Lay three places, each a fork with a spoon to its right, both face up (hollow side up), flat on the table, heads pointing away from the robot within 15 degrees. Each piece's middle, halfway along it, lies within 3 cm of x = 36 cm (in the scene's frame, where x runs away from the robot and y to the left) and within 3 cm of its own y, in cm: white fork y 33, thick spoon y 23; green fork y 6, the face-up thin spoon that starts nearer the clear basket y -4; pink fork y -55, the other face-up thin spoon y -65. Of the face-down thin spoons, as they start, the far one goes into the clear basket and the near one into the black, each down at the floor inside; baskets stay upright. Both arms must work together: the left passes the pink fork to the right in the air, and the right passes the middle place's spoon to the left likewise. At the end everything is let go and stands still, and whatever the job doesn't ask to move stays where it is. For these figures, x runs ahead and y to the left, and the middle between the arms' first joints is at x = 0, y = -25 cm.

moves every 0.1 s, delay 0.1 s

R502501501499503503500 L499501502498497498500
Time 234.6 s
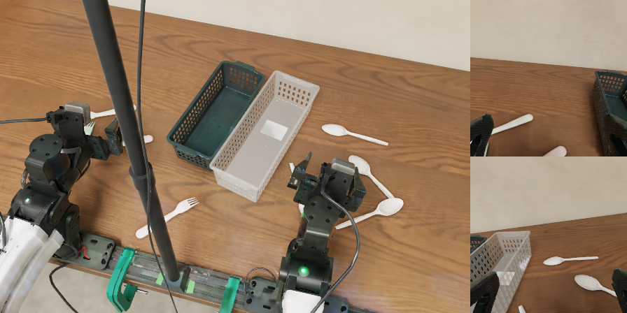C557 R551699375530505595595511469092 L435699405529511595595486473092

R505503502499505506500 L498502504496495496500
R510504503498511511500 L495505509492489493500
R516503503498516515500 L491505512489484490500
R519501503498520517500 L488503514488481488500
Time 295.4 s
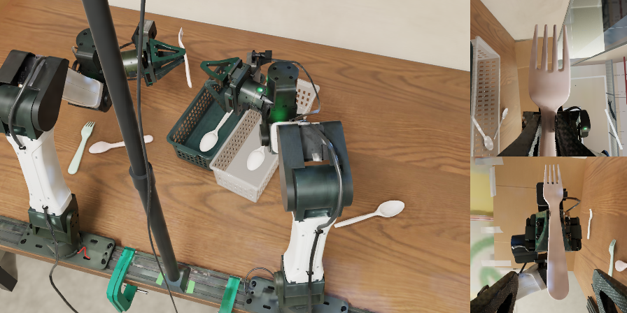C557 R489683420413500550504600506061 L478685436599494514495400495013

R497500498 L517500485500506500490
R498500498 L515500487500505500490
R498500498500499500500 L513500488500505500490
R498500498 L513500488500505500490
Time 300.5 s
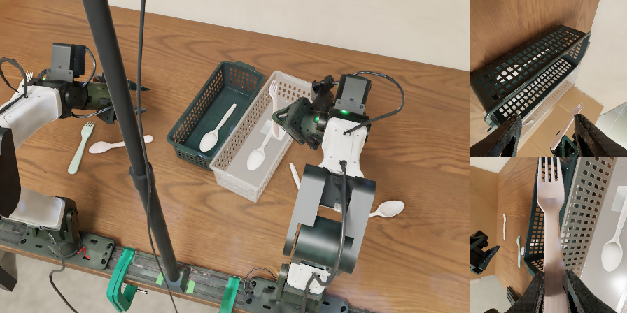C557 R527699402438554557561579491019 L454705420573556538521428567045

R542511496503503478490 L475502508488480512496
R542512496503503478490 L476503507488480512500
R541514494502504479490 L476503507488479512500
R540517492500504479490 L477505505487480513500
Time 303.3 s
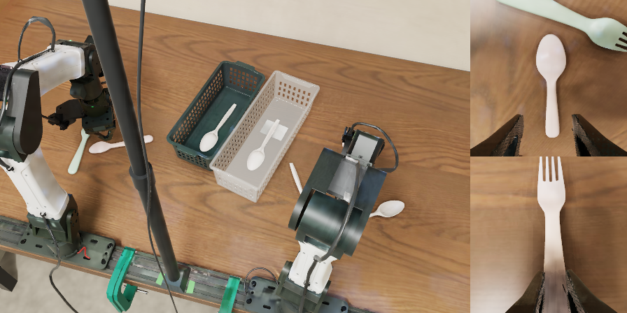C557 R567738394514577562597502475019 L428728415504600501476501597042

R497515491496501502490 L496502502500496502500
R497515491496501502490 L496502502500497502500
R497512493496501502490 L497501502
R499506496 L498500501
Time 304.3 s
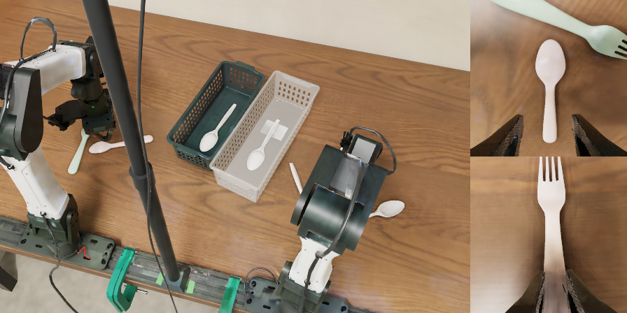C557 R567742392514579560597503474019 L427729415502600500473500596042

hold
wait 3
L502505502501500497500
L503510502501500494500
L504520498501500490500
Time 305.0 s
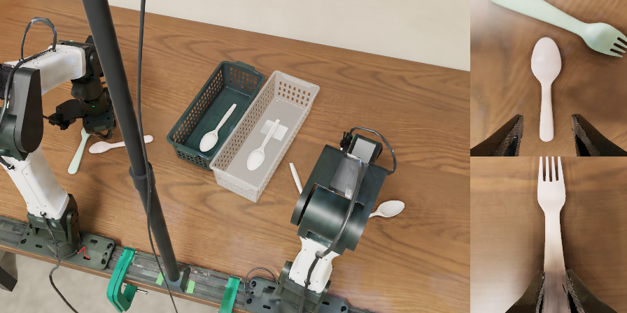C557 R566742392513579559597503474019 L427729417503600503473498596042

L504527492499500487500
L504527488497501487500
L505523488496502489500
L505521488496502491500
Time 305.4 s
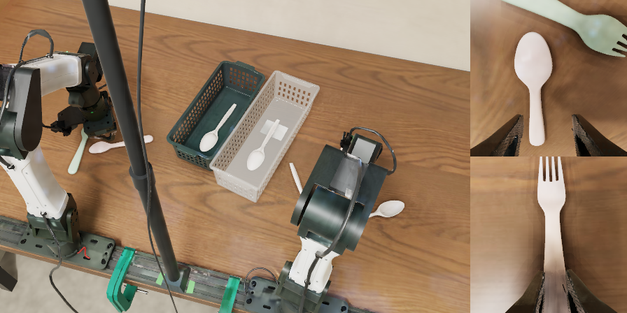C557 R566742392513579559597503474019 L427735419512599508471495595042

L504520489496502492500
L503518489496502493500
L503516489496502494500
L503515489496502495500
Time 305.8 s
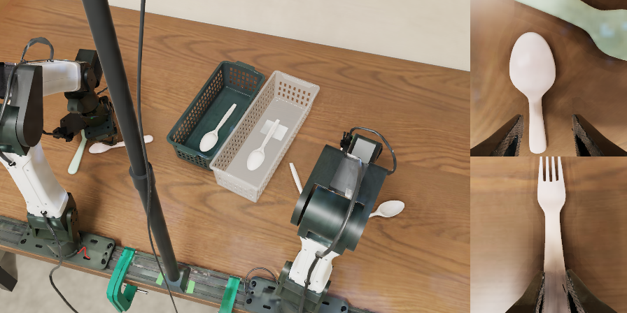C557 R566742392513579559597503474019 L428739419517598509471496596042

L502516489496501495500
L502515489496501495500
L501512489496501496500
L502509489496501496500
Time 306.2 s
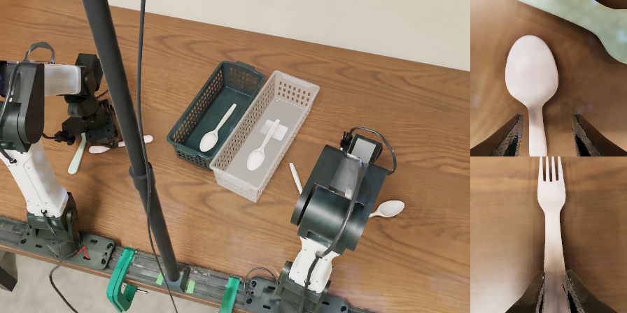C557 R566742392513579559597503474019 L428742418519598509471497596042

L501508490496501497500
L501507490496501497500
L501507490496501497500
L501507490496501497500
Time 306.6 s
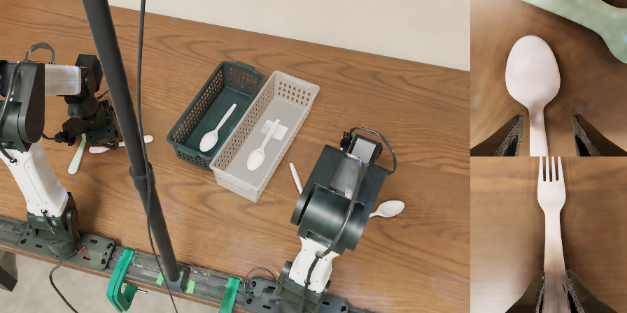C557 R566742392513579559597503474019 L429743418520598509471498596042

L501506491497501498500
L501503494
L501501498
hold
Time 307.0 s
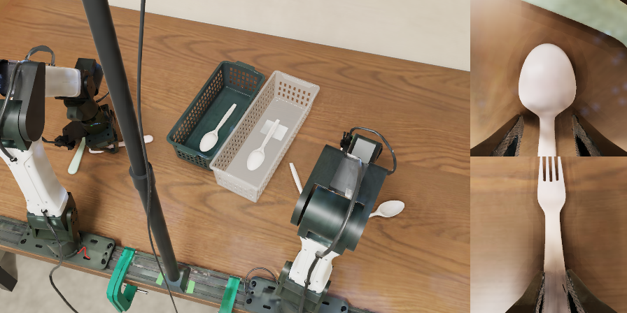C557 R566742392513579559597503474019 L429744416522597506472501596042

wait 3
L499502500
L499503500
L499503500
L499503499
L499503499
L499503499
L499503499
L499503499
L499503499
L499503499
R500500501500500500514 L499503499500500500460
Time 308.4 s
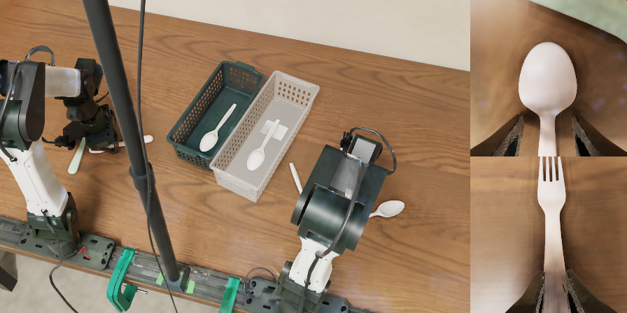C557 R566742392513579559597503474019 L429744416522597506472501596042

R500500501500500500514 L499503499500500500460
R500500500500500500512 L499503498499500501483
L499503498499500501486
L498503498499500501486
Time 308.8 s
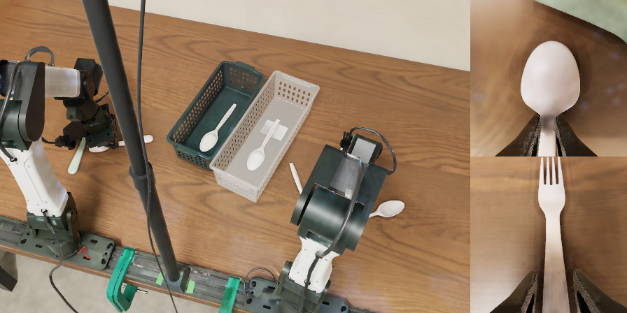C557 R566742392513579559597503474031 L429744417523597507472500596014

L498503498499500501486
R500489500 L499497498
R500478501 L498491498
R496454507503498503500 L498480499
R493432517507497505500 L499469501
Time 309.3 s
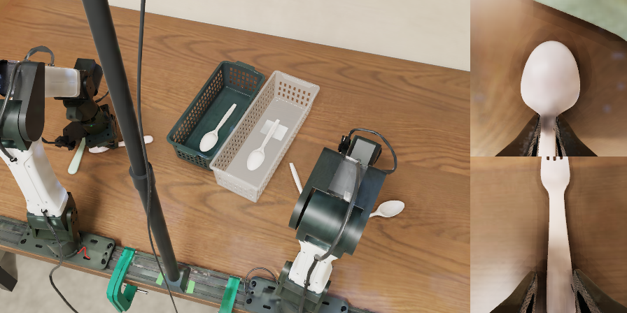C557 R564741388510585552596505474031 L429744414523597502472505596014

R488429522510496508500 L499463511505501501490
R482436523510495511500 L499461519509503501490
R477447520508493513500 L499464517508504501490
R472450519507493514500 L498467514507506501490
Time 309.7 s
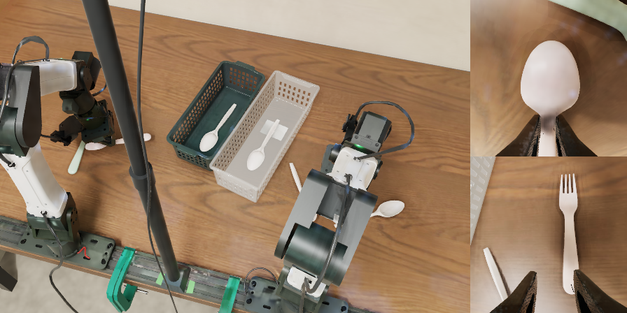C557 R561725390501584554596514476031 L429737414523597501473505596014

R470448519508493515500 L497467515508507500490
R470448519508493515500 L497467515508508500490
R469448518508493515510 L498466515509509500490
R467449517508493515510 L499466515509509500490
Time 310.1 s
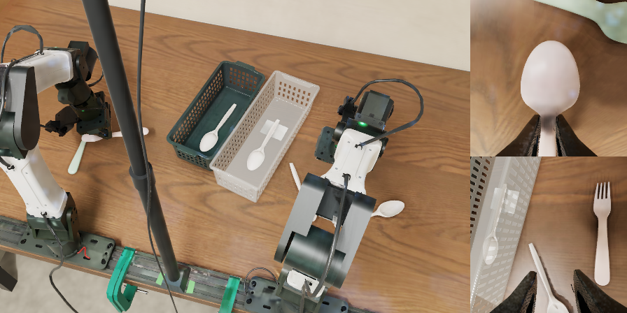C557 R553713393485583553594530481033 L428731415523597500480505598014

R466451517508493516505 L498466515509509500490
R464453516507493516508 L498466514509509500490
R461456516506493517508 L498466514508510499490
R460460515505493517500 L498466513508510499490
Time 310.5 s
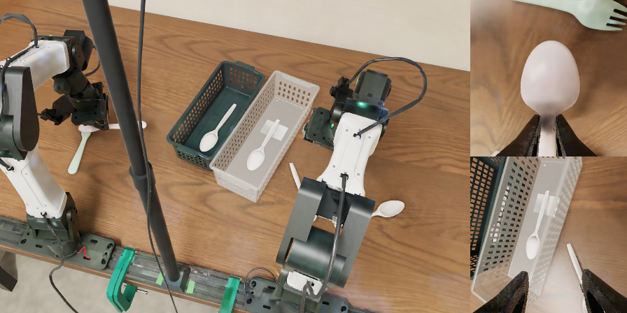C557 R543701396469578554589544487046 L428725417523597500488502599014

R458466514504493518507 L499466514509510499490
R456470514503493518507 L499467513508510499490
R455472513502493518500 L499467513508509499490
R454475513502494519507 L499468513508509499490
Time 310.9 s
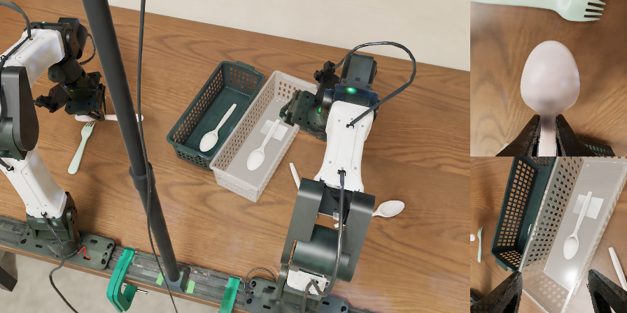C557 R531693399454571552581558494054 L427718419524597501498499600014

R453478513502494519507 L499469512507509499490
R453480512502494519500 L499470511507510499490
R452485510500494519508 L498471512506510499490
R452490509499494519508 L498473511506510499490
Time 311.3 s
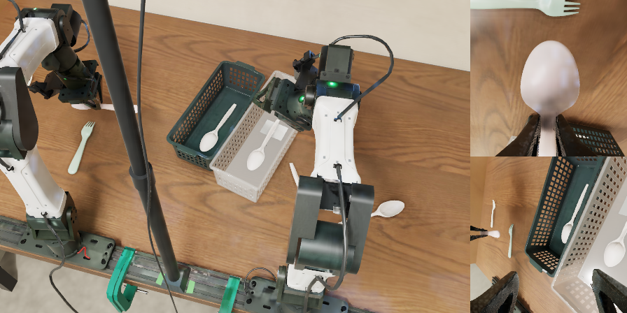C557 R517687403440561551571570500062 L426710421524597503506496600014

R452496506497493519500 L499474511505510500490
R452504503494493520507 L499474510505510500490
R452507502493493520507 L499474511505509500490
R453507501492493519500 L498474510505509499490
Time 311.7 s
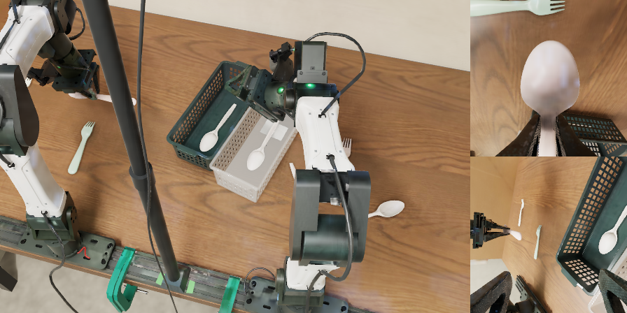C557 R501685408425546548556582509074 L426703424525597503517493598014

R454509500492493519500 L499481508505507499490
R454510500492493518500 L500487506504504499490
R455513499491493517500 L501491504503502500490
R456516499490493517500 L501491504
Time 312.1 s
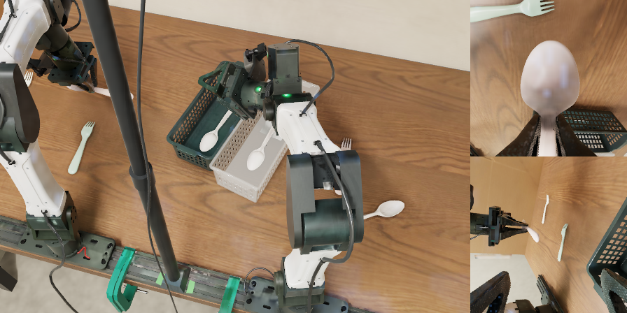C557 R487686412415531542540591513074 L425701425525597503522491597014

R457518500490493517500 L500491504
R459521499489493516500 L501491504
R459522499488492516500 L500493503
R459522500489492515500 L500496501
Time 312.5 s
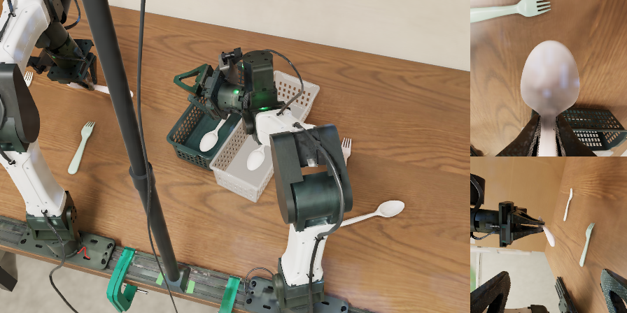C557 R475688414409517537524596516074 L425699426525597504522490597014

R459522500489492515500 L501498500
R459519501489493512500
R458515504490494510500
R458504509494496509500
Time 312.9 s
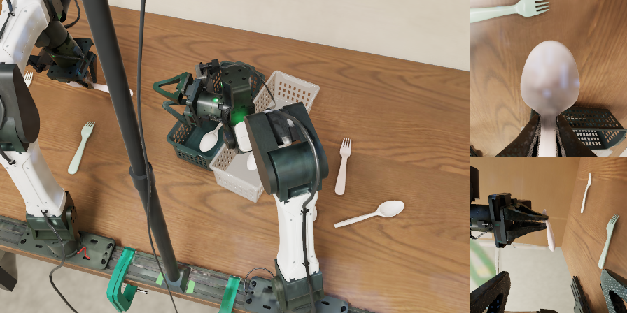C557 R460697415404505527508599509074 L425699426525597505522489597014

R471496509498498507500
R476494510499500504500
R478493512
R476492512
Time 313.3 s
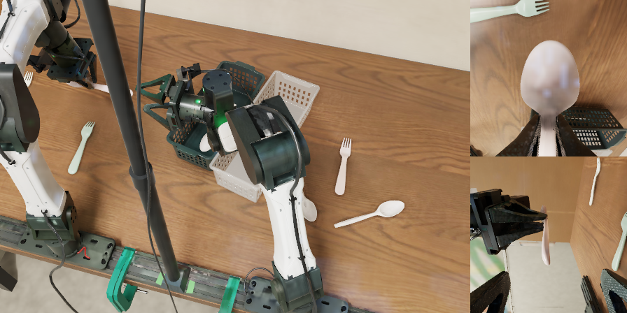C557 R453697416403501524503600506074 L425699426525597505522489597014

R480494509
R484496509
R486496509
R486496509
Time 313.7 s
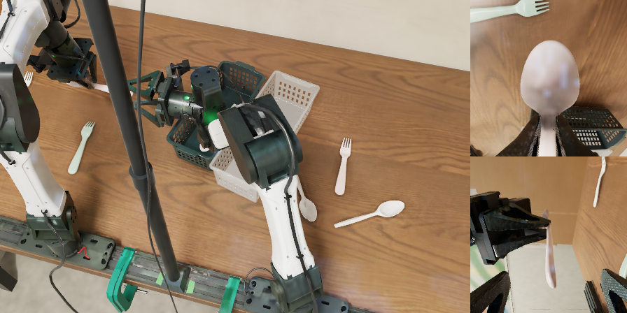C557 R447697418403501524502600506074 L425699426525597505522489597014

R487496507
R487495507
R488496507
R488496507
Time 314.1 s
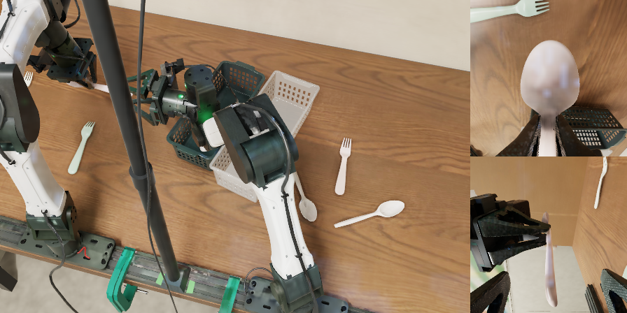C557 R444697419403501524502600506074 L425699426525597505522489597014

R491496506
R494496505
R495496504
R496496504
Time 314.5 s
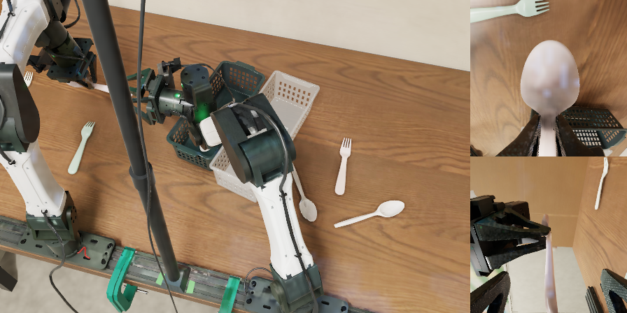C557 R442697419403501525502600506074 L425699426525597505522489597014

R496496504
R496496504
R496497503
R497498501
hold
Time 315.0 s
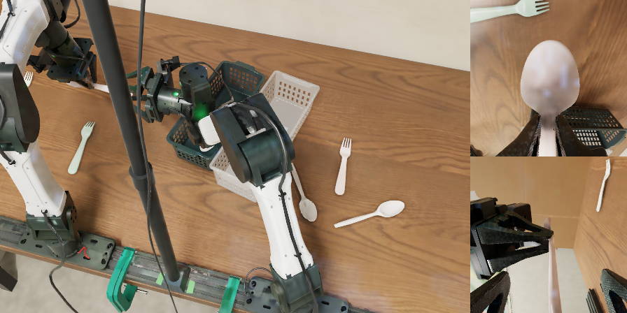C557 R441696420403500525502600507074 L425699426525597505522489597014

hold
hold
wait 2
R500500500500500500460
R500500500500500500460
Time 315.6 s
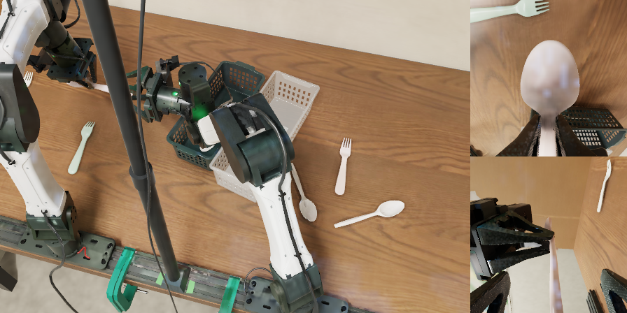C557 R441696420403500525502600507054 L425699426525597505522489597014

R500500500500500500460
R500500500500500500465
R500500500500500500477
R500500500500500500494
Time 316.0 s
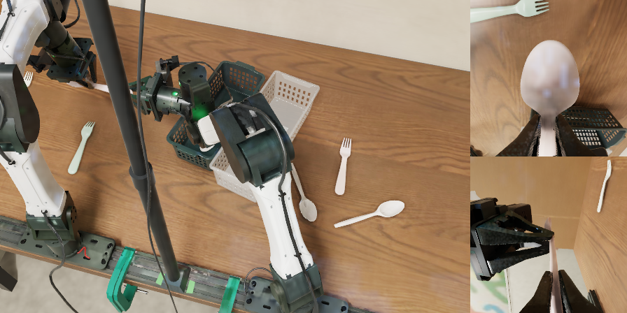C557 R441696420403500525502600507007 L425699426525597505522489597014

R500500500500500500494
R500500500500500500494
L499500500500500500540
L499500500500500500540
L500500500500500500532
L500500500500500500506
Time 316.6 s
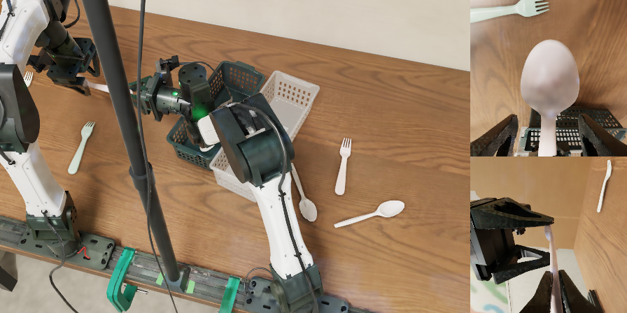C557 R441696420403500525502600508007 L425699426525597505522489597053

hold
hold
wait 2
R500500500522500494494 L500500500500500501500
R500500500544500489494 L500501500501500503500
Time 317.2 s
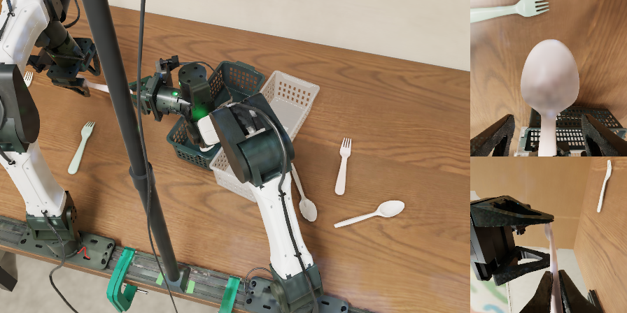C557 R441696420403500525502600509007 L425699426525597505522489597057

R500500500561500484494 L499502500501500505500
R500500500570500482494 L499503500501500506500
R500499500575500481494 L499505500500500507500
R500499500577500480494 L498507500500499507500
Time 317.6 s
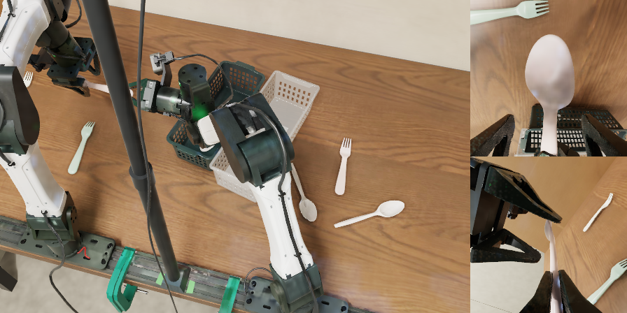C557 R441697419403500524515579559007 L426698426523597506522489597057

R500499500578500480494 L497507500501499507500
R500499500578500480494 L497507500501499507500
R500499500578500480494 L497509498500499508500
R500499500578500480494 L497510498499499508500
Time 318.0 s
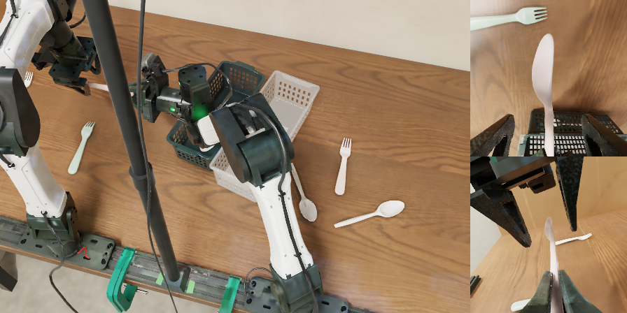C557 R441699418403500524524514596007 L426698426518598508522488597057

R500499500578500480494 L497511498499499508500
R500499500578500480494 L497511499500499508500
R500499500578500480494 L497510498499499506500
R500500500578500480494 L497508498499499504500
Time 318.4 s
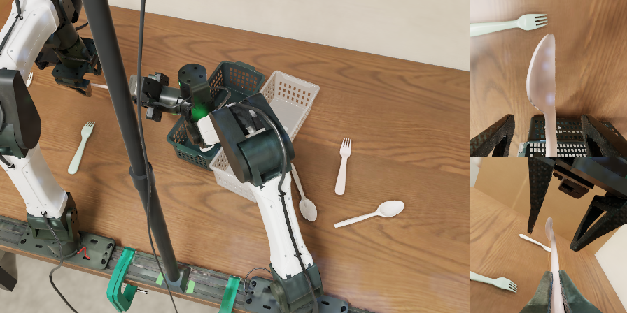C557 R441701419403501524518439577007 L426699426512599509522488597057

R501500500578500480494 L497508498499500503500
R501500500578500480494 L498508498
R500499500556500486494 L498508498
R501500500534500491494 L499506498
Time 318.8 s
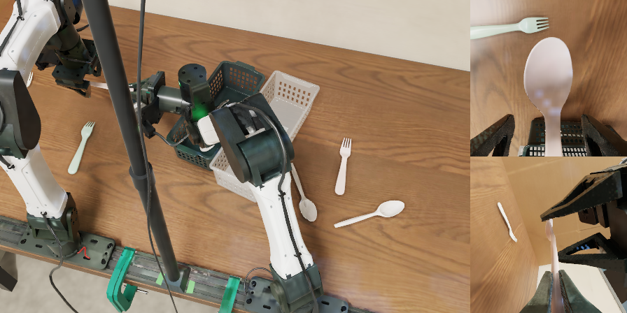C557 R441702421403502524500400507007 L425700426510599509522489597057

R501500500517500496494 L499503499
R501499500508500498494
R501500500503500499494
hold
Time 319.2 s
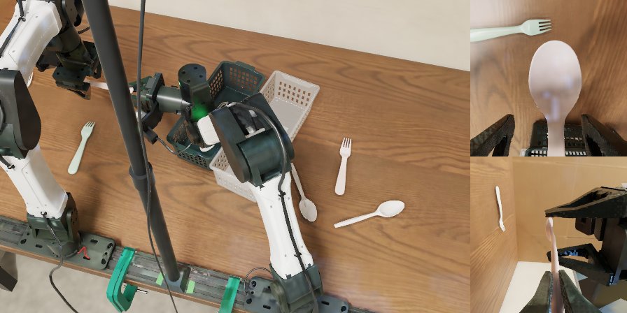C557 R441702422403502524496400493007 L425700426509599508522490597057

hold
hold
L501500503501500500500
L502500506502500499500
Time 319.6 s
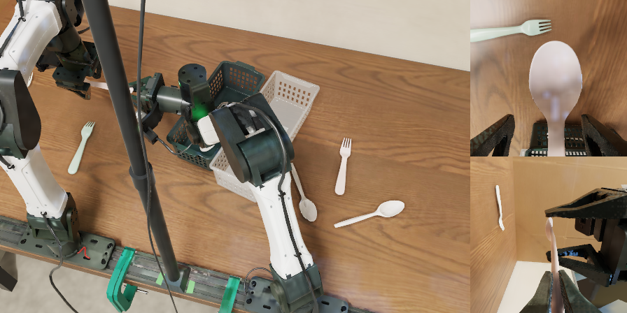C557 R442702422403502524496400492007 L425700426509599509523489597057

L502500505
L501500502
L501500501500500499460
L501500501500500499460
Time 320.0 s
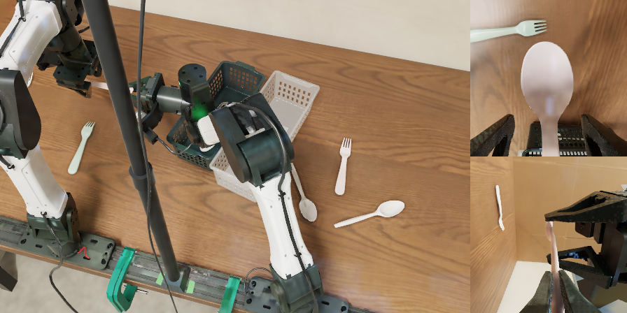C557 R442702422403502524496400492007 L425700427509599510523488597046

L501501501500500499464
L501501500500499499482
L501500500500499499484
L501500500500500499484
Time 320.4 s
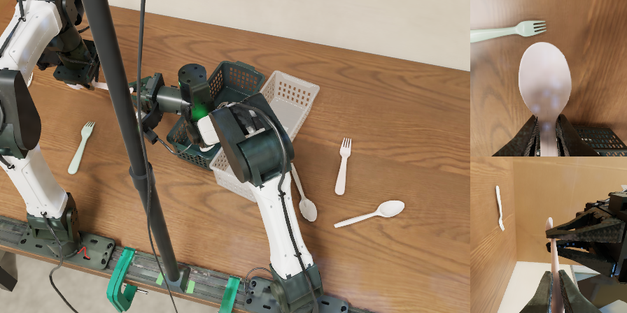C557 R441702422403502524496400492007 L425700427509599511523488597017

L501500500500500499484
R500499500500500501540
R500499499500500501540
R500500499500500500537
R500500500501500500513
R500500500501500500507
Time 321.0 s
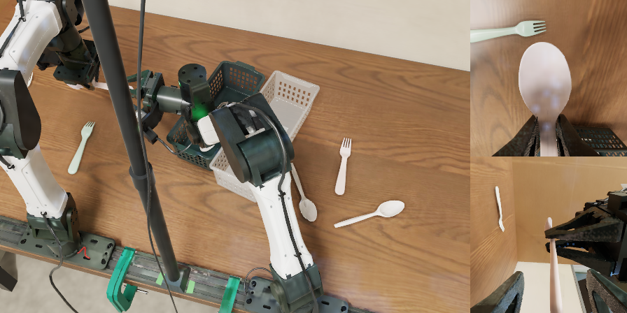C557 R441701422403502524497400493054 L425700427509599511523488597017

hold
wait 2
R511498497
R522495494
R534495489497502500500 L494501501
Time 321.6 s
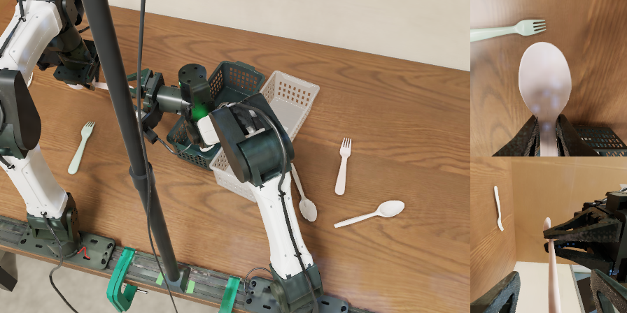C557 R442702421403502524497400493058 L425700427509599511523488597017

R543488486496505502500 L488501503
R536483486496504503500 L487501503
R532487485491507504500 L482504506500505501490
R531494485486510505500 L479508509499510502490
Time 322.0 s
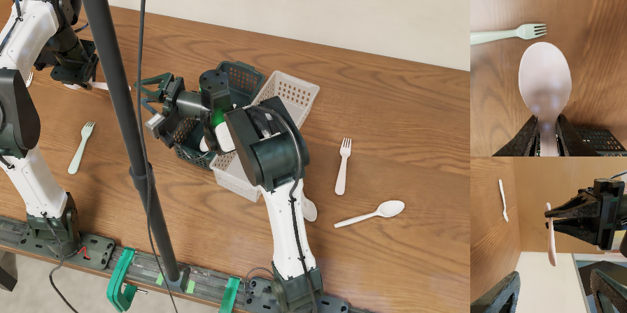C557 R455700418405502530498400498058 L422700428509599511522487597017

R534498484482514506500 L478511511499514502490
R537498488480517506500 L480514512498518502490
R538499490480519506500 L482514514499520502490
R538499491480520507500 L483513515500521502490
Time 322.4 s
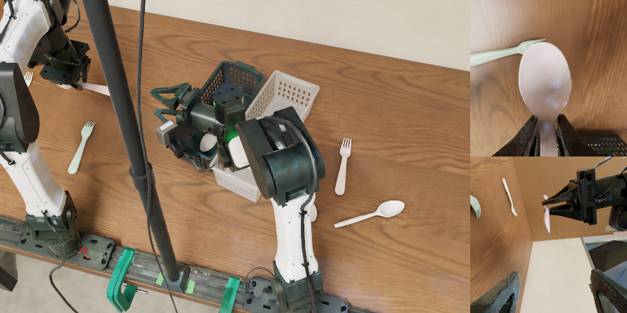C557 R465701411410504542503401516058 L417704429509599508534489594017

R538503490479520507500 L483511515500521502490
R538505490479520507500 L483511515500521502490
R539505490479521507494 L483511516501521502490
R539504489480521507494 L483512516501521502490
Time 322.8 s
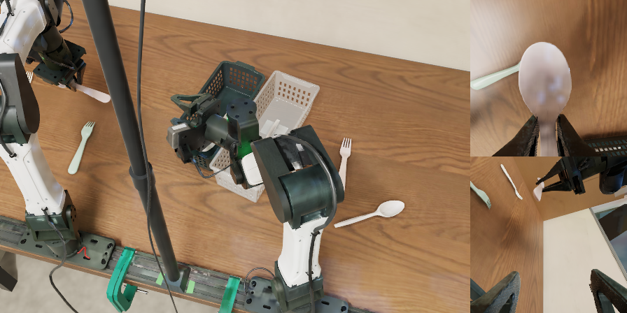C557 R474702407417509555511406533057 L413707432509599506548490587017

R540503489480521507494 L483512516500521502490
R540503489481521508500 L483512516500521502490
R540502488481520508495 L483512516500521502490
R539503487481520508500 L482512516500521502490
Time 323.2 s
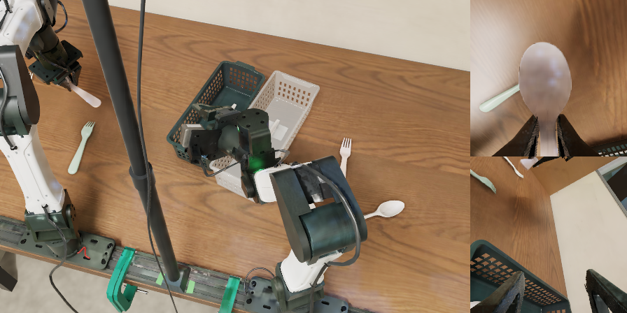C557 R486703401430520569525417550049 L408712436508600504565491575016

R539502487482520507495 L482513516501521503490
R539502487482520507500 L481514516501521503490
R539502486482520508495 L481513515500521503490
R538502486483520508500 L480514515500521503490
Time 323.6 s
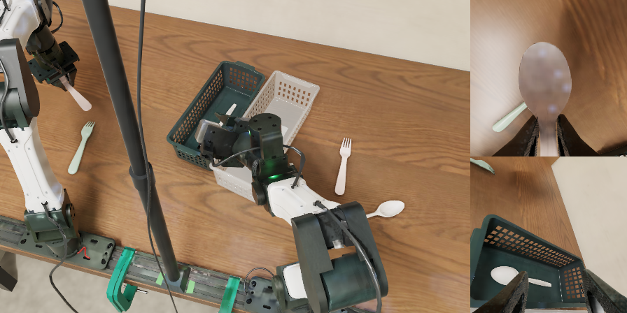C557 R495703397442531575538429559044 L405715439508600503577492564016

R537503486483520508495 L480514515500521503490
R537503486483520507500 L480514515500521503490
R536500488484520508494 L479514515500521503490
R535494491486519508500 L479515515500521504490
